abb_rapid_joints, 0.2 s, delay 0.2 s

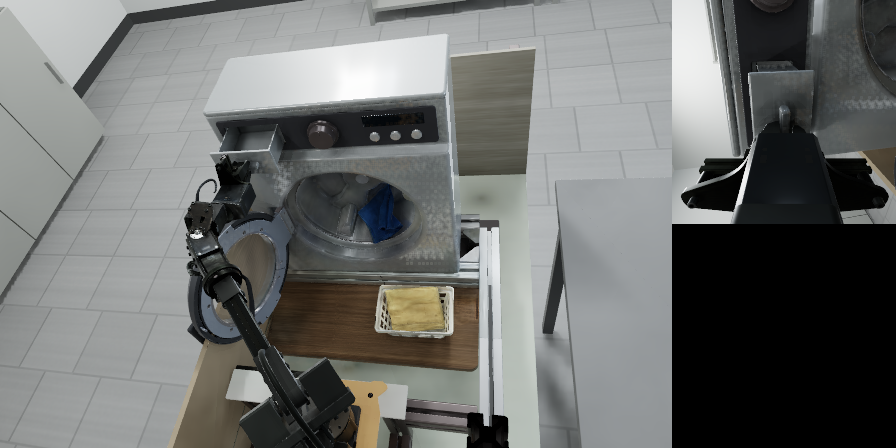R joints 44 -33 33 -75 43 169, 273 113 427, 98 2 -18, -18 0 -98, 8. Camera -199 -253 927, 57 30 -77, 19 -95 -24
MoveAbsJ [43.6,-33.3,32.9,-75.2,43.0,169.5], vmax, fine, tool0;
g_MoveTo 8.2;

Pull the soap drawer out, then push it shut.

MoveAbsJ [44.3,-34.2,33.3,-75.1,44.0,168.8], vmax, fine, tool0;
g_MoveTo 0.0;
